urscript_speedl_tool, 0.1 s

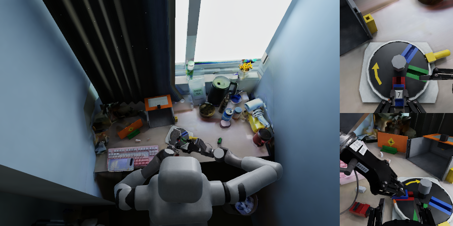R 65 1279 476, -88 28 38, 39 0 92, 57. L 18 1288 496, 26 74 62, 93 -1 -38, 15. Camera 1335, -2 87 50, 100 2 0

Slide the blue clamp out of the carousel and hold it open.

speedl(in_tool([0.000, 0.000, 0.000, 0.00, 0.00, 0.00]), a=5) # right
rq_move(46) # right
speedl(in_tool([0.000, -0.003, -0.001, 0.00, 0.00, 0.00]), a=5) # left
rq_move(224) # left
